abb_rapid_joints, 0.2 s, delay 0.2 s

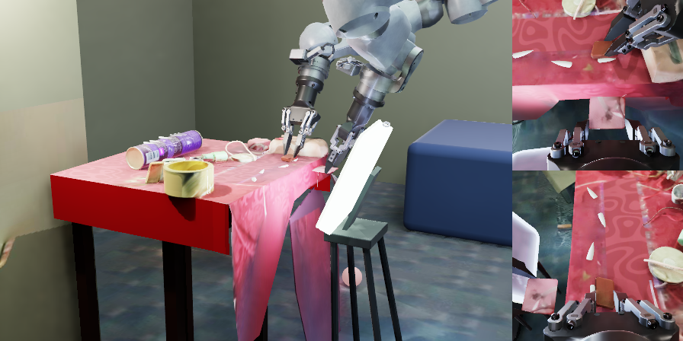R joints 3 60 -51 55 23 -13 -65, 586 -96 15, 2 53 -85, 100 -4 0, 24. L joints -5 -80 71 -87 -130 1 -74, 476 -85 0, 43 -1 -90, -4 -100 0, 50. Camera -10 1180 347, 46 -85 -26, -88 -47 0
T_ROB_R: MoveAbsJ [3.5,59.8,-51.1,54.6,22.9,-12.7,-64.7], vmax, fine, tool0;
T_ROB_R: g_MoveTo 23.6;
T_ROB_L: MoveAbsJ [-5.0,-80.4,70.7,-87.0,-129.6,1.4,-74.5], vmax, fine, tool0;
T_ROB_L: g_MoveTo 49.6;

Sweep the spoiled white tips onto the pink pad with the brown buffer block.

T_ROB_R: MoveAbsJ [2.7,57.8,-51.1,58.5,23.1,-14.1,-63.6], vmax, fine, tool0;
T_ROB_R: g_MoveTo 9.8;
T_ROB_L: MoveAbsJ [-7.1,-80.8,72.5,-86.9,-131.3,0.0,-73.5], vmax, fine, tool0;
T_ROB_L: g_MoveTo 35.7;
